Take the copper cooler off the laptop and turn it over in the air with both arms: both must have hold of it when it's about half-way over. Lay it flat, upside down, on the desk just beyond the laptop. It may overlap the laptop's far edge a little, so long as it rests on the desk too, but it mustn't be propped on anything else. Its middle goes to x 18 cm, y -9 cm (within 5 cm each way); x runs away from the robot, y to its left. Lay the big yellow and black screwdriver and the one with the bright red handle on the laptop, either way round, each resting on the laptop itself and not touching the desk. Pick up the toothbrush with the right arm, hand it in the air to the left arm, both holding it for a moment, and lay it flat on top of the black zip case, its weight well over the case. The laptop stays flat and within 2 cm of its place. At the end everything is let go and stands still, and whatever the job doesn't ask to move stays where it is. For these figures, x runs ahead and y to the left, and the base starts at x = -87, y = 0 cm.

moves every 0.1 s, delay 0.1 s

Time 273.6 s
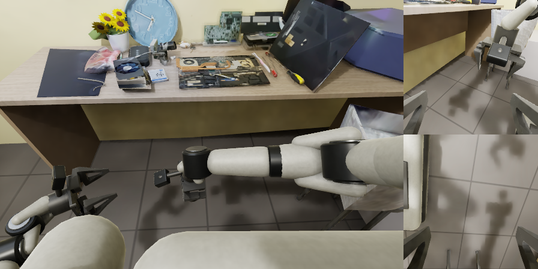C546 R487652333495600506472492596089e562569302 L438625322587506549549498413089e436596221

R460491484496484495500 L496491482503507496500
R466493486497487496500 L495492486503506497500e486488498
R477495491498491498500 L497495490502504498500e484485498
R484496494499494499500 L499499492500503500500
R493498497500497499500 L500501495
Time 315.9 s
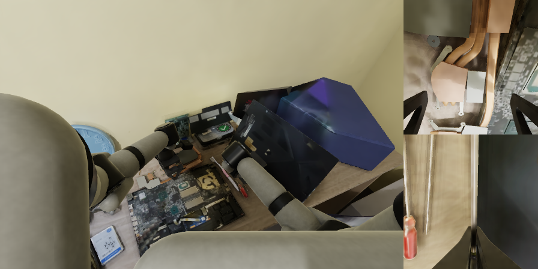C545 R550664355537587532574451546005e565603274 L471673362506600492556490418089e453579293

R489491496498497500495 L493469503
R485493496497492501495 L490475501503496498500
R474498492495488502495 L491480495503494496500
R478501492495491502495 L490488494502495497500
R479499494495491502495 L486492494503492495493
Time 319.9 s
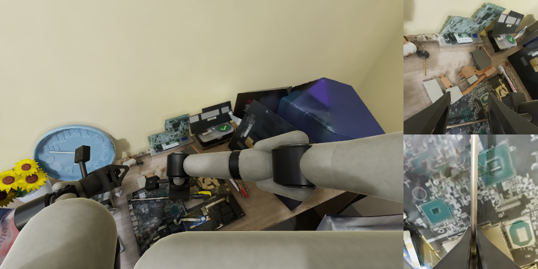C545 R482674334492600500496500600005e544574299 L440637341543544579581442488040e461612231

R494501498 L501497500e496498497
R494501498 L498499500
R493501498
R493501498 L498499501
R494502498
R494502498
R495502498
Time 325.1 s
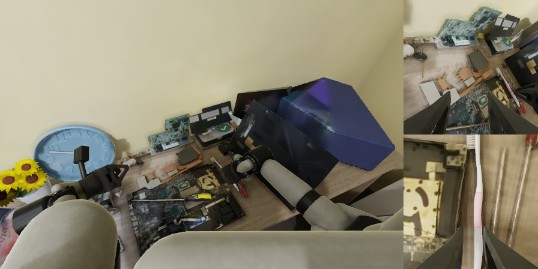C545 R529673359479590537586499551021e577601274 L440636341544542579580442487040e460612230

R499507500
R499510498
R501508501
R500506503
R501505503501500500492
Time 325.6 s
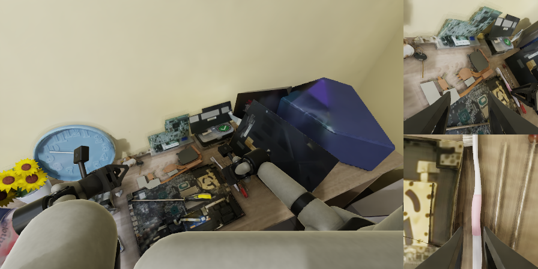C545 R528677358479591537586500551021e574602274 L440636341544542579580442487040e460612230

R502504503500500500492
R502501503500500500481
R502499502500500500487
R501498502501500500491
R501498502500500500491
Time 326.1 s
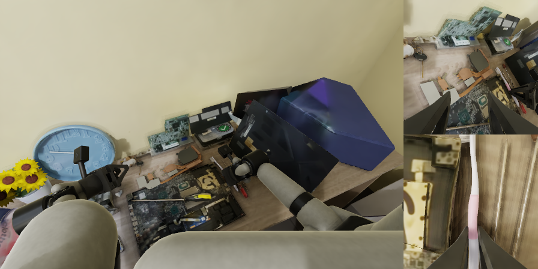C545 R529678359478590537586500551009e574602274 L440636341544542579580442487040e460612230

R502499501500500500491
R502499501
R502499500
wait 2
R500492500 L502500499
R499484498 L504501499
R496474494 L509502500500501498500
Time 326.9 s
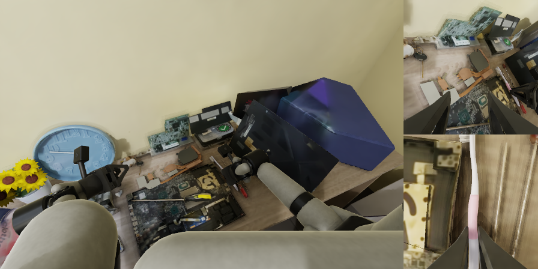C545 R528675360477590537586500551009e574602273 L440636341544542579580442487040e461612229

R495471490500501501491 L514503499500502497500
R483475484500502507491 L522504499500502495500
R473480481500502513491 L526505498501502495500
R458486476500502520491 L528506498501503495500
R449488476500503525491e480520464 L527506498501503495500
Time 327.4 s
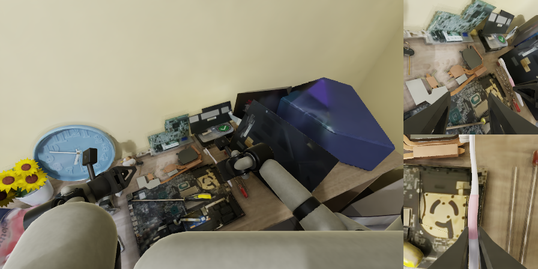C545 R517663354464585540586513549009e573606266 L449638340549539578576438484040e464613228

R444488477501503529491e475519462 L525505498501502495500
R441485478502503530491 L525505498501502495500
R443484479502504529491 L522505498500502495500e503499494
R443484478501504529491 L521504499500502496500e501499494
R446484479501502526491 L517503498501502497500
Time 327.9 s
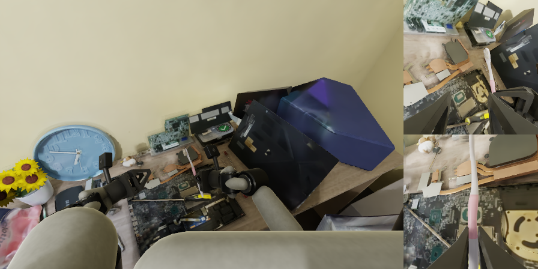C545 R492657345432558546574550545009e564613251 L459640340554534577571432480040e467613226

R451485481501502523491 L516504498500502497500
R462489486500502518491 L513503498500501497500
R477493490499501511491e495500495 L509501499e502500499
R481493492500500509491 L506502499500501498500
R485492496501501507491 L507501499
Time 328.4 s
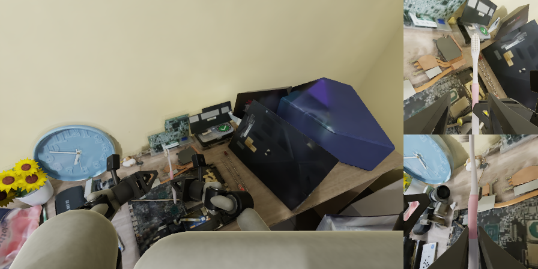C545 R476652339421537549559568544009e558614244 L463641340556533576569431479040e467613225

R489496495500500505491e500499500 L506500500e501499499
R490496495500500504491 L505500500
R493497496 L505500500
R496498497 L505500499
R497498498 L503500499
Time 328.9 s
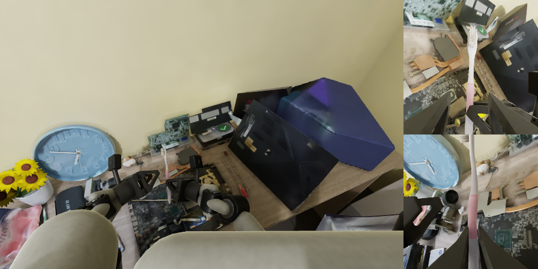C545 R473652338420533549556570544009e557614243 L464641340557532576569430478040e467613224

R497498498 L503500499
R497498498 L503500499
R496498498 L503500500
R497498498 L503500500
R498498499
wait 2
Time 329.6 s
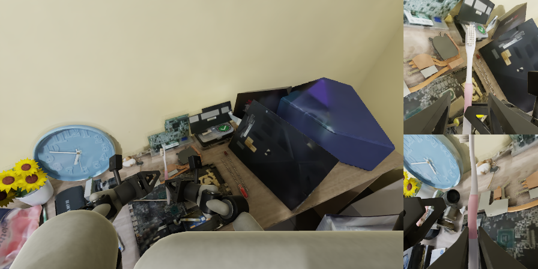C545 R472651337419533549555570544009e557614243 L465642340557532576568430478040e467613225

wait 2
L504502505
L508505511
L509508514
L506504516501499500500
L505503514
L505503512
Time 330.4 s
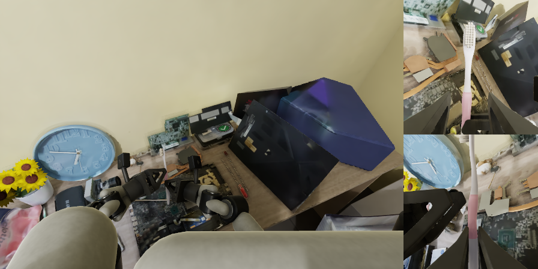C545 R472651337419533549555570544009e557614243 L470645344558531576567429478040e468614228

L504502511
L503502510
L501501507500499501460
L499500503500499501460
L498499502500499500474
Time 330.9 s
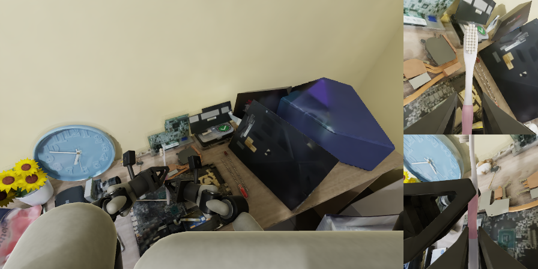C545 R472651337419533549555570544009e557614243 L472646347557531576568430478010e469614230

L499499502500500500491
L499498502500500500491
L499498501500500500491
L499498502
L499498502
L499498501
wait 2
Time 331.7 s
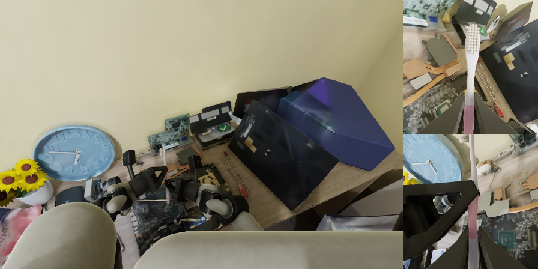C545 R472651338419533549555570545009e557614244 L472646348557531576567429478010e469614231

R500500500500500500527
R500500500500500500527
R501500500500500500522
R501500500500500500505
hold
hold
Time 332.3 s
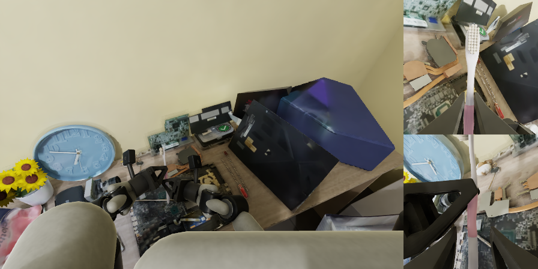C545 R472651338419532549555570545034e559614243 L472646348557531576568430478010e469614231

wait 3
R509496494
R517493490
R529494486499500497500 L492500499499499502491
R537499484498500494500 L484500497497499505491
R542505491497500488500 L463500492492499511491
R544512497496500483500 L448498490489498516491
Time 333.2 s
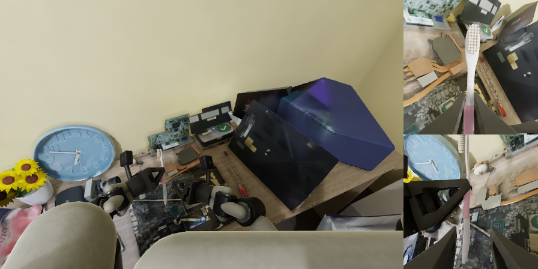C545 R485648333421538549560567544034e567613239 L466647346555539574571432483010e465613231

R550514504496500477500 L434494491488497521491
R556513510497500474500 L433496490486498522491
R558513512497500473500 L429496489486498523491
R558514510496500472500 L428496489486498522491
R557513510496500472496 L428497487485497522491
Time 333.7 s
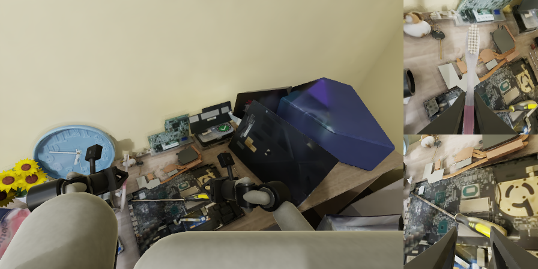C545 R511656335445571544583540540034e576611242 L433646340532570564591459499010e449608235

R556512512497500473500e504497514 L427498486484497523491
R553511512498500476500e500498511 L429497488486497522491
R545509509498501480500 L429498488487497520491
R532509507498500485500 L439502490489498516491e468474508
R530512508499500487500 L447505492491499513491e474477507
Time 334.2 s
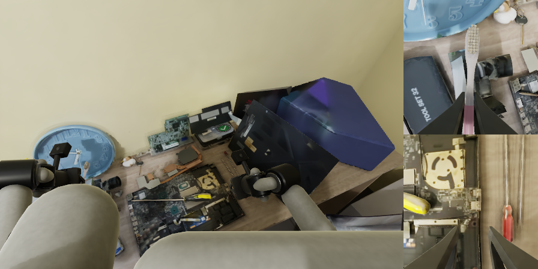C545 R533661340473587541592510539031e579610248 L398647333501589545599494511010e433599239

R525518505499500490500 L462510496496500507491
R521521503499500492500e498500501 L469514498498500503491
R513517502500500495500e494502498 L479521498
R505511501 L485523500
R502505501 L493517501
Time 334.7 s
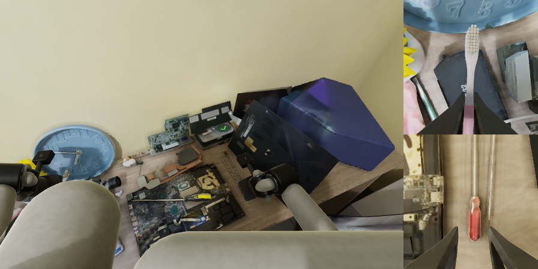C545 R542670341483590539592500540031e580609250 L384656331495591541599500512010e427594242

R503501502 L498511501
R502499502 L499503502
R502499502 L500501502
R502500502
R502500502
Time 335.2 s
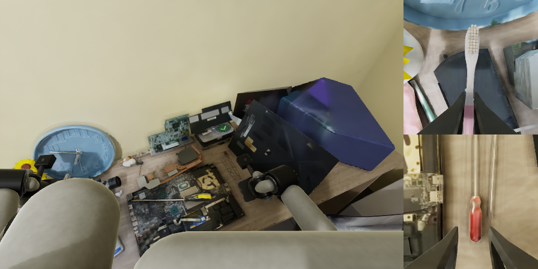C545 R542670341483591539592500540031e580609250 L384659331495591541599500511010e428594243

R502500502
L499499502
hold
hold
hold
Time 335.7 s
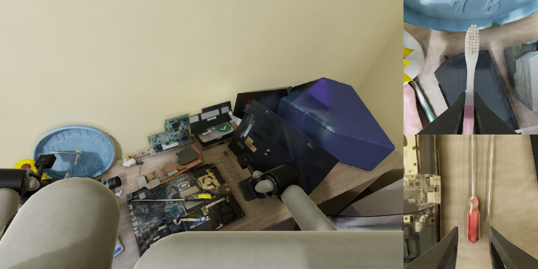C545 R542670341484590539592499539031e579609250 L384659332495591541599500511010e428594243

hold
R501501500 L503500501
R501504500 L506501501
R501506500 L507504502501500501491
R501507499 L505505501
R500506500 L504507501
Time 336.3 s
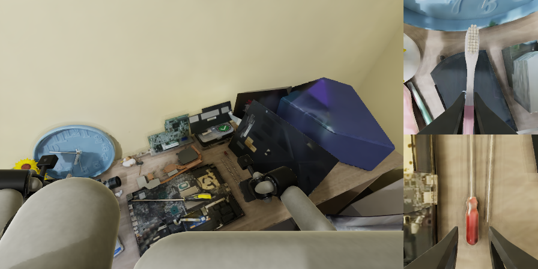C545 R543673341484590540592499539031e579609250 L385660332495591542599500511010e429595243

R499506500 L501508501
R499506499 L500509500
R498506499 L498508499
R498507499e494502497 L499506501
R498507499e494502497 L499507501
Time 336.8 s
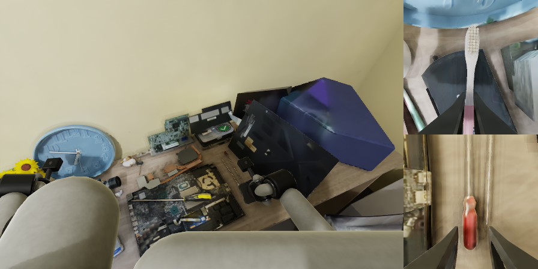C545 R543676342484590540592499539031e579610250 L386665333495591542599501511010e430596244

R497506498 L499507501
R499506498 L499506500
R499503498499499501468 L499502501500500500523
R499501498499499501468 L499500501500500500523
R500499499500500500482 L499499501500500500519
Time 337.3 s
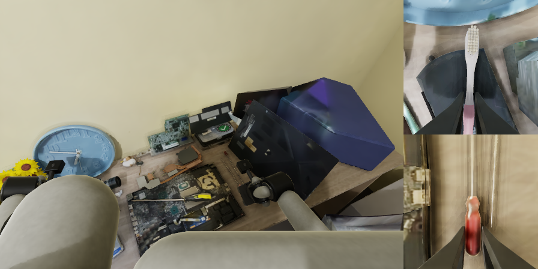C545 R542678341483590539592500539015e577610250 L386667333495591542599500511028e430596244

R500499499500500500485
R500499500500500500485
R500499500500500500485
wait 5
R500493498 L500493500
R499485497 L500488500
R494474492 L501475496
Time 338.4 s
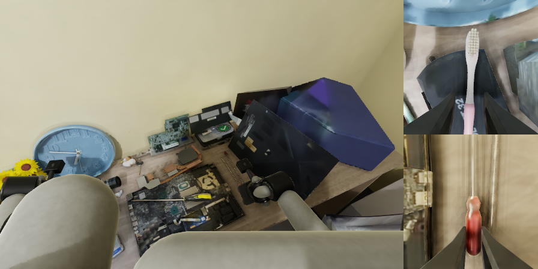C545 R542675342483590540592500539015e577610248 L386666333495591541599501511031e430596244

R492470486 L500462494
R482476478499499500490 L502465491
R476486473 L505474489
R471493470498497501490 L506481487
R473497472 L505486489
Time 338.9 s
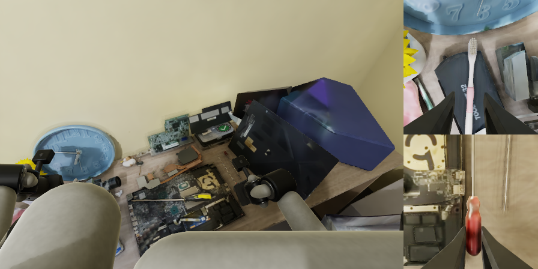C545 R534665332482590539591500541015e575611243 L387651330494591542599501511031e428594239

R475499477500498499490e482504482 L503489493
R478502479e482504483 L503493495
R484509485 L502496496
R493512493 L502498498
R497513498 L502499498
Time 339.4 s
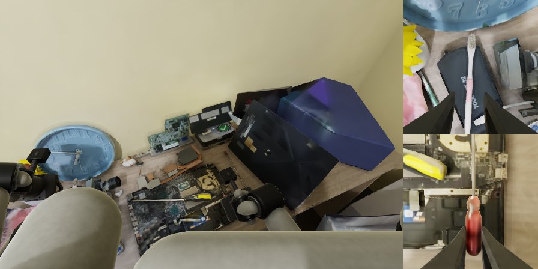C545 R526667324482591539591499542015e570613237 L387648329494591542599501511031e428594237

R497509498 L502499498
R497507499e492501495 L502499498
R498507500e491501495 L502499498
R496508499
R498506499
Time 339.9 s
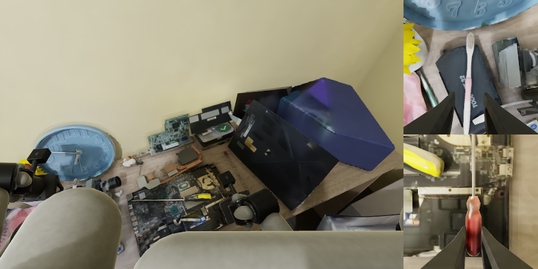C545 R525672324483591539591499542015e568613235 L387648328495591542599501511031e428594237

R499506500
R499507500
R500505500
hold
hold
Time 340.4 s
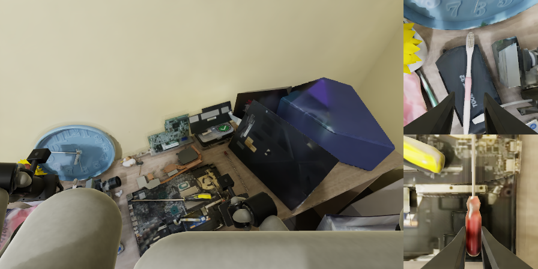C545 R525674324483591539590499543015e568613235 L387648328495591542599501511031e428593237

hold
hold
hold
R500500500500500500516
R500500500500500500516
R500500500500500500515
